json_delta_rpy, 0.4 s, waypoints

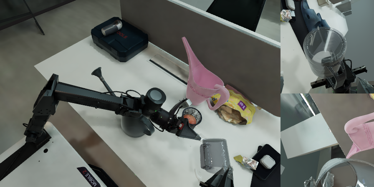R 369 -356 218, 96 21 18, 7 46 -89, 11. L 383 -220 226, 23 -95 -21, -31 -28 91, 86. Camera 134 -194 732, 43 36 -83, 66 -75 1

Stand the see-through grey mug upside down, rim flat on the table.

{"right": {"position": {"x": 1.0, "y": 0.2, "z": -0.5}, "rotation": {"roll": -0.6, "pitch": -0.1, "yaw": 0.6}, "grip": 0.00}, "left": {"position": {"x": -0.3, "y": 0.3, "z": 4.0}, "rotation": {"roll": -0.7, "pitch": -0.3, "yaw": -0.1}, "grip": 1.00}}
